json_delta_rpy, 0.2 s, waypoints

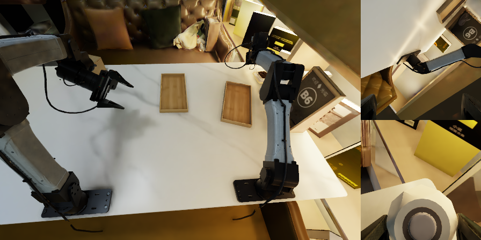R 681 -517 74, 67 -55 -50, -42 -83 36, 61. L 291 155 189, -20 -86 -46, 58 -49 66, 79. Camera -77 -2 559, 57 -6 -82, -7 -100 2

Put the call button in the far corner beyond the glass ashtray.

{"right": {"position": {"x": -0.9, "y": -11.8, "z": -8.7}, "rotation": {"roll": -0.1, "pitch": 0.5, "yaw": -0.4}, "grip": 0.48}, "left": {"position": {"x": -0.1, "y": -0.1, "z": -0.2}, "rotation": {"roll": 0.0, "pitch": 0.1, "yaw": 0.0}}}
